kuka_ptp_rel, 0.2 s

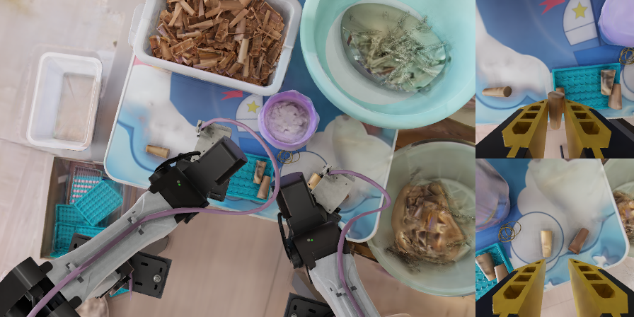R joints 38 81 40 -36 20 53, 235 -122 53, 38 -15 -91, -30 -95 3, 31. L joints -33 81 44 -38 -8 -31, 241 99 63, 29 -3 -96, -2 -100 2, 20. Camera 196 27 963, 9 2 -100, 26 -96 0

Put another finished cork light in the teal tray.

R: PTP_REL {A1 0.17, A2 0.28, A3 0.25, A4 -0.30, A5 0.24, A6 0.34}
R: GRIP(31.9)
L: PTP_REL {A1 -1.36, A2 1.00, A3 0.24, A4 0.03, A5 -0.80, A6 -3.08}
L: GRIP(7.2)
